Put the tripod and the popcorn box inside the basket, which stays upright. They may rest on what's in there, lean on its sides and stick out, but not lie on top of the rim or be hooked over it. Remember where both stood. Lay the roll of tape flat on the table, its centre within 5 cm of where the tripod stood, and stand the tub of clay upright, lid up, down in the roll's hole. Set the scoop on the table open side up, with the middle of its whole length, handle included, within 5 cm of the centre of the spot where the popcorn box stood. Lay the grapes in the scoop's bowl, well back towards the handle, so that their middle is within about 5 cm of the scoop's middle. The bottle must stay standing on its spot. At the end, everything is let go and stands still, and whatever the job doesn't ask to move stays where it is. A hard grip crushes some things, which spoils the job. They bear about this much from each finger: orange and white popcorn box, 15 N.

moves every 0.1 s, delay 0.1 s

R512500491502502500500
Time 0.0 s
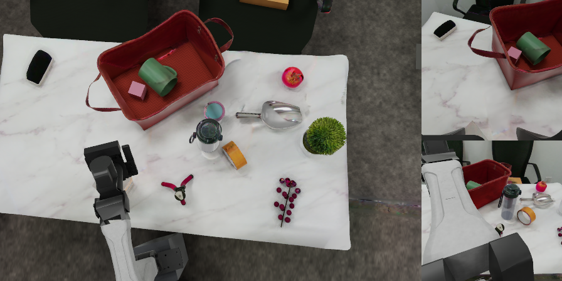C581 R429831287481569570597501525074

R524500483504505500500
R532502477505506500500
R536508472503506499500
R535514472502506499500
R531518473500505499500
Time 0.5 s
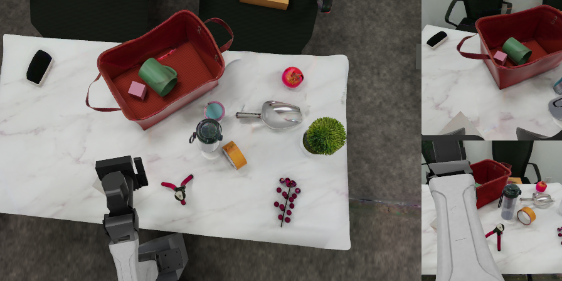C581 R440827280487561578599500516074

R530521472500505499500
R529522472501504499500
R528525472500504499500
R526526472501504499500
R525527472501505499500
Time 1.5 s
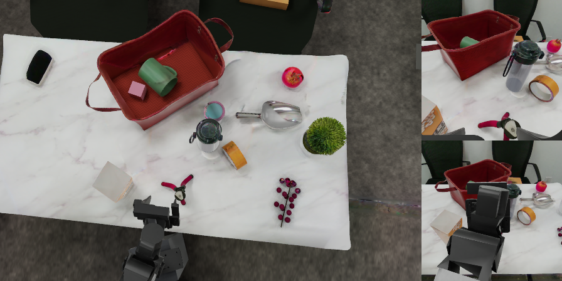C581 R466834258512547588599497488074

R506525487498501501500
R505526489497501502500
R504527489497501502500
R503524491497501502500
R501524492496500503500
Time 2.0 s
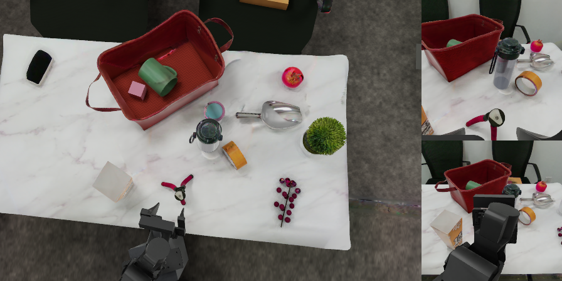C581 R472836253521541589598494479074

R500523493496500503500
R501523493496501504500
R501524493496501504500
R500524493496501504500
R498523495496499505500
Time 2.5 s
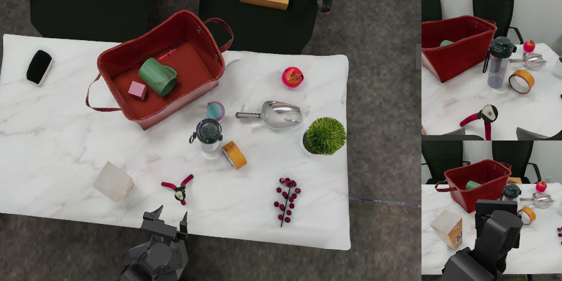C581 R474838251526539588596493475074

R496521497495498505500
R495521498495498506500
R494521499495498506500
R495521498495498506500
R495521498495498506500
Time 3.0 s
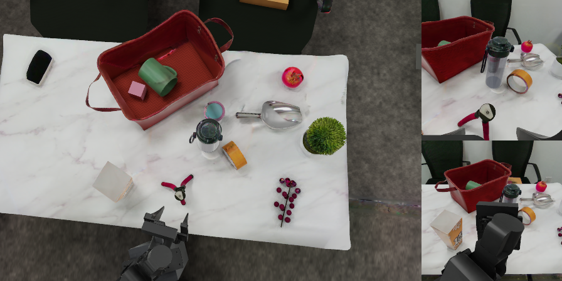C581 R475838250527538589596493474074

R496518498495499505500
R497513498496499504500
R498508498497500503500
R499505499
R500503499
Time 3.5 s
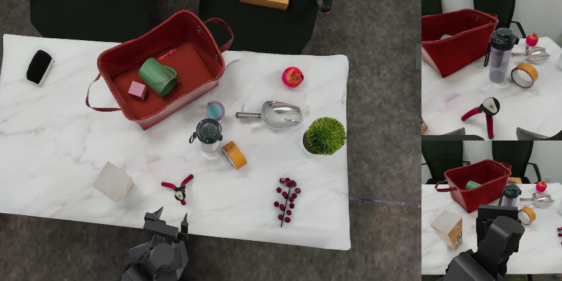C581 R473842250524542588597495476074

R500502500
hold
hold
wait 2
R504502507502498499492
R507505515505496499492
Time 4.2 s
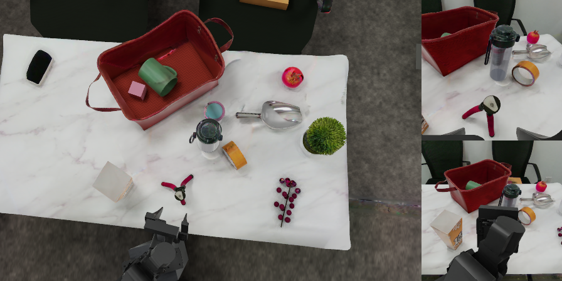C581 R473843250523543587597496476071

R508507519506495499500
R508501521508493497505
R508493522510494496500
R508489523510494495500
R507489523510494495500
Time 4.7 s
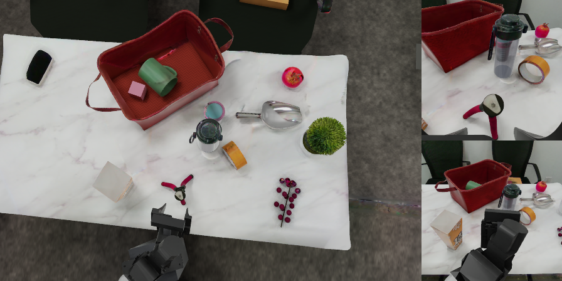C581 R475851254517544588598501480066

R506490523509494496500
R503488519508495497500
R503488518508496497500
R502487517508496497500
R502489517508496497500
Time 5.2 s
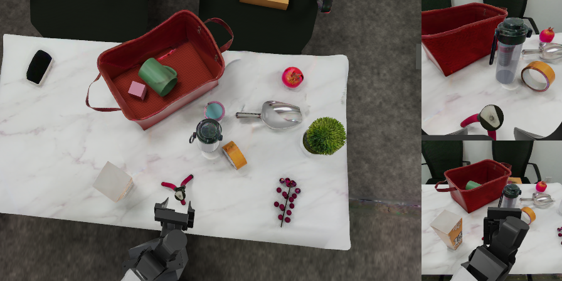C581 R476852259514542590599501485066

R502491516507496498500
R502491516507496498500
R502491516507496498500
R501490515507496498500
R500489512507497498500
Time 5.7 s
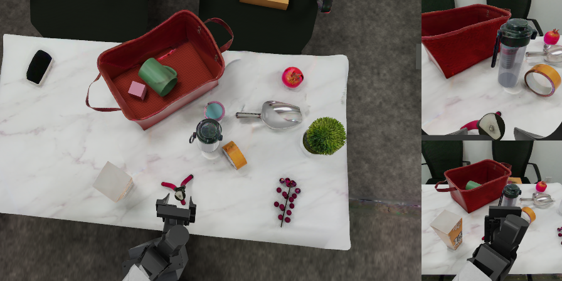C581 R477854262511541591599502487066

R500488509507498498500
R500488508506498498500
R500488507506498498500
R500488506505498498500
R500488506505498498500
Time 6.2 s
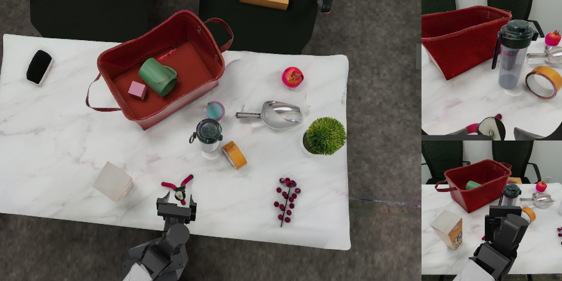C581 R477853263510539591599502488066

R500490505505498498500
R500492504504499498500
R500495503
hold
hold
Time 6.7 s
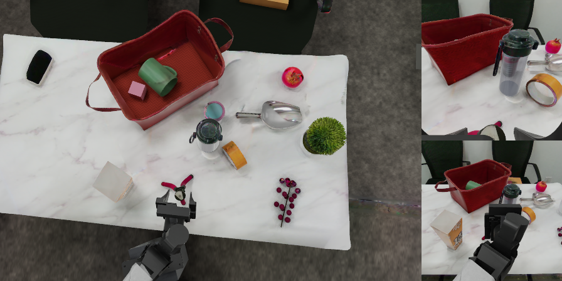C581 R477851265509535593599501490066

R500502499
R500502499
R500502499
R500503499
R501502499
R501502499
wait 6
R500501499499500500493
R500501499499500500493
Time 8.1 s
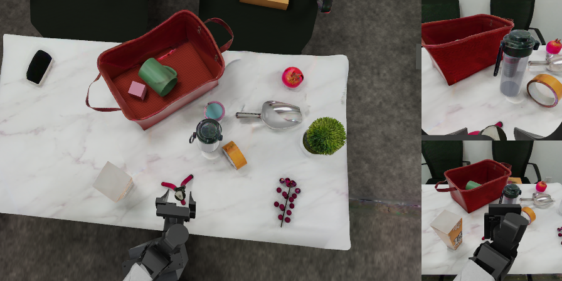C581 R476851265509535593600501490064

R500501499499500500487
R500500499499500500487
R500500499500500500487
R500500499500500500487
R500500499500500500487
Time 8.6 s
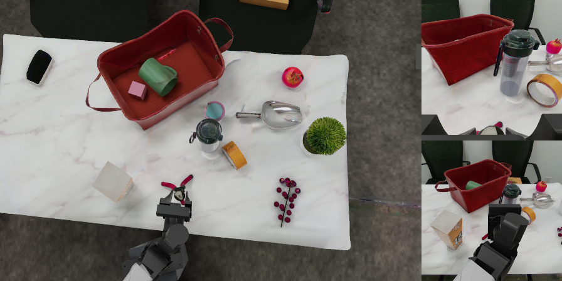C581 R476851265509535593599501490037

R499501500499500501487
R499501500499500501487
R500500500500500500493
R500499499500500500487
R500500499500500500493
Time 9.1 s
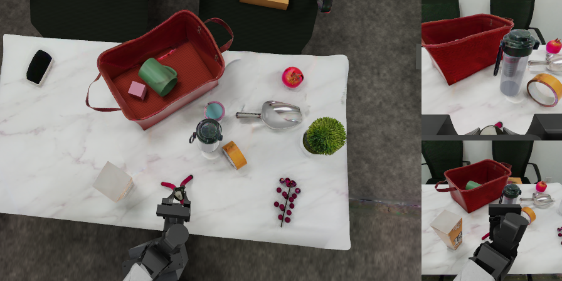C581 R476851265509535593599501490030

R500501500499500501493
R499500500500500500493
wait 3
R500489499499500501490
R500477498498501502490
R498458506
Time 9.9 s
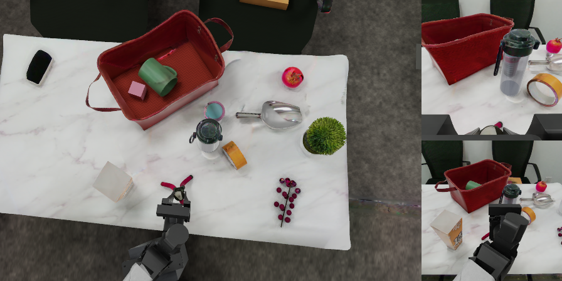C581 R476850265509536593599502490030

R497441516501501501490
R492434528
R489435535502501502490
R489439540502502503490
R491441543502504504490
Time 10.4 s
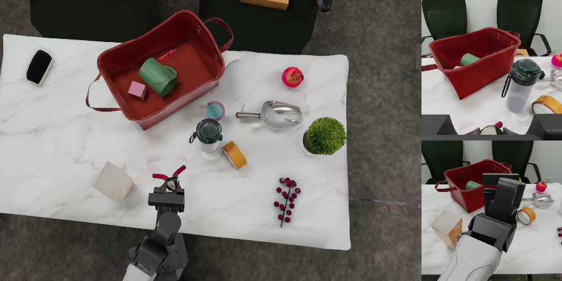C581 R471829273504537593600503495030

R494445548503505503490
R495445552503505502490
R499447557504506501490
R502450560505507500490
R504461555505507500490
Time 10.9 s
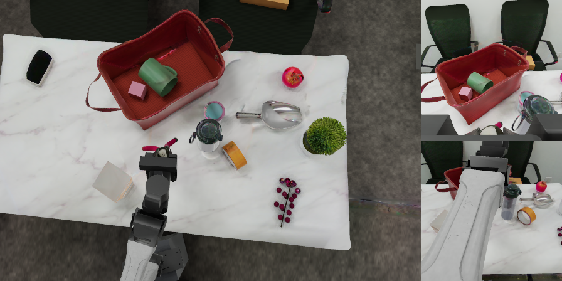C581 R467810295503539592600505494030

R504469548505506500490
R504474544504505500490
R502478532504504500490
R501479535505503500490
R500482538505503500490
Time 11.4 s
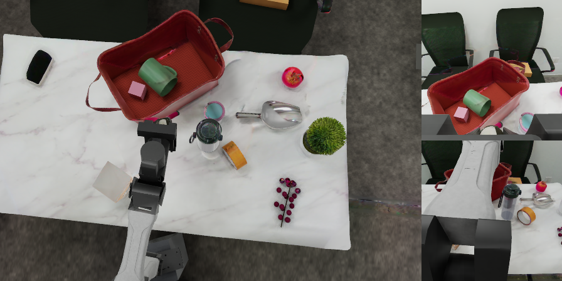C581 R468803312508538592599505490030

R500481546505503500490
R500484538505503500490
R500487537505503500490
R501488539505503499490
R501486548506504499490
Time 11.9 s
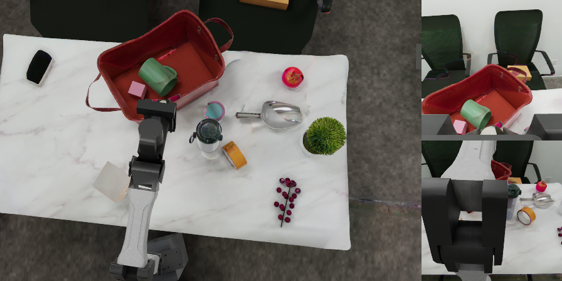C581 R468801326511538592599504487030

R500489539506503500490
R500495538505503500490
R501497539505503500490
R502494548507503499490
R500495539506502500490
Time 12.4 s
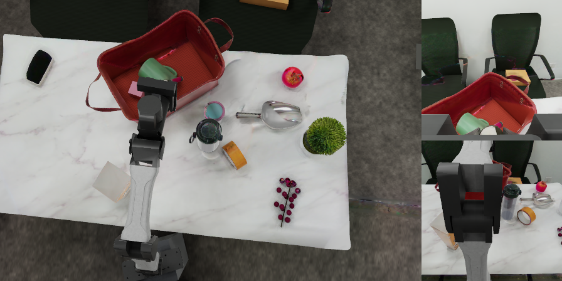C581 R469802341514537592599503484030

R501502537505503500490
R502505538506503500490
R503507543506503499490
R502505536506502499490
R503509536506502499490
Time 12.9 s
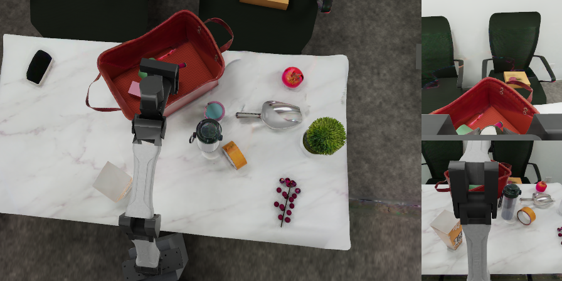C581 R471809354517538591598501481030

R504510535507503499490
R505510541508503499490
R503504535509502499490
R502508535509502499490
R502511534508502499490
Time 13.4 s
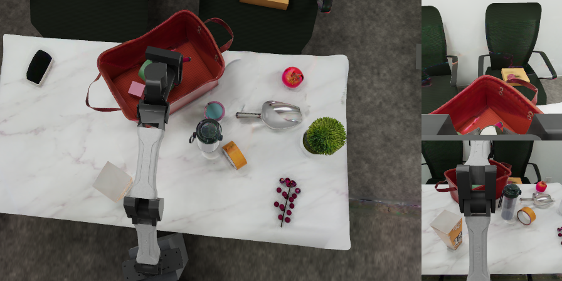C581 R473820364520541589598500478030

R502507535510502499490
R501514535509502499490
R501520533508502499490
R500512529508502500490
R498511528508502500490
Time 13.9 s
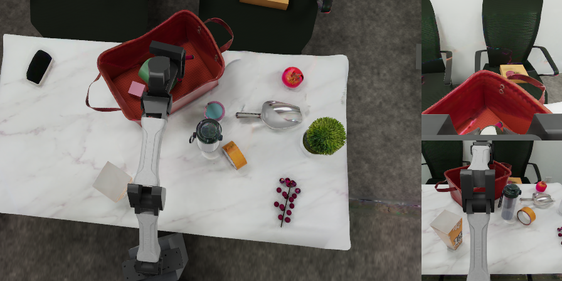C581 R475833371523542588597498476030

R497511526509502500490
R497510523509501500490
R496512521509501500490
R497517517508501500490
R497522514507501501490
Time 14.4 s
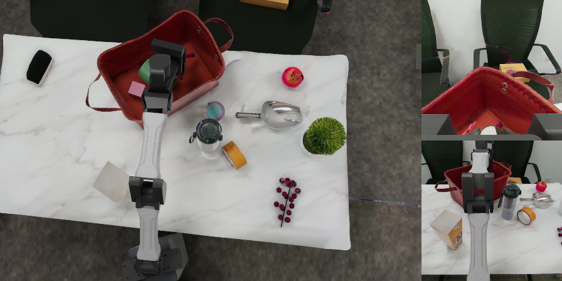C581 R475840376524541588597498475030

R497516512506500501490
R497507512508500501490
R497498514510500500490
R497500513509500500490
R497500511508500500490
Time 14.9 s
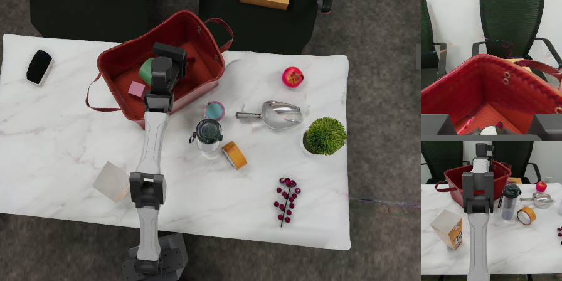C581 R475849376524543587597498474030

R497501510507500500490
R497504509506500500490
R496507507505499501490
R496509506504499501490
R495510505503499501490
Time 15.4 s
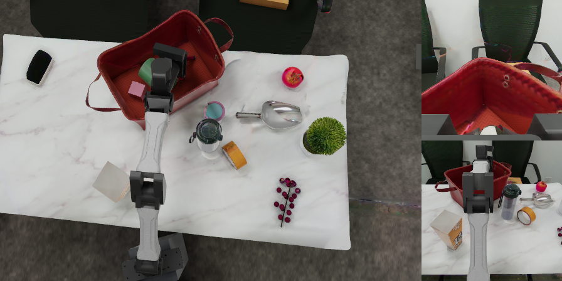C581 R475849378526538589596498473030

R494511503
R494511502
R494512501
R494512501
R493512501
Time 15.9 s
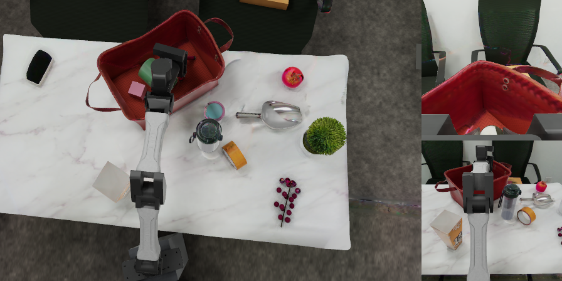C581 R476849379526536590596498472030

R494512500
R494512500498498502490
R494512500498498502490
R495512499498499502490
R495512499498499502490
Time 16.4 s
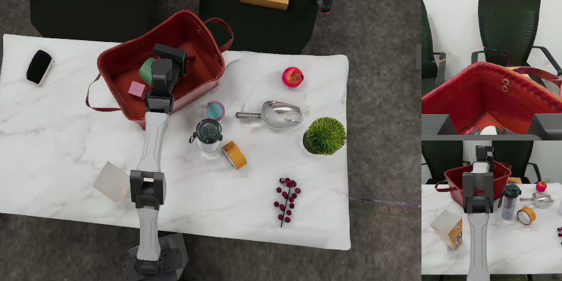C581 R476849379526535590596499472030

R495512499498499502490
R495512499497499502490
R495512498497499502490
R495512498497499502490
R496512498497499502531
